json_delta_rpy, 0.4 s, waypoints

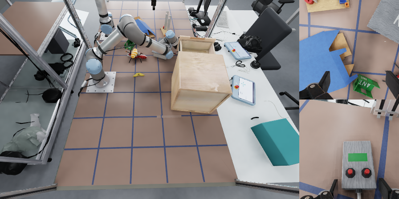R 821 28 17, 57 16 -81, 28 -96 0, 69. L 500 265 347, -3 -4 -100, 11 -99 3, 89. Camera 421 -1124 993, 3 49 -87, 100 -3 2

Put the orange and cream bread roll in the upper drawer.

{"right": {"position": {"x": -16.6, "y": -5.0, "z": 23.3}, "rotation": {"roll": 0.1, "pitch": -0.1, "yaw": 0.0}, "grip": 0.79}}
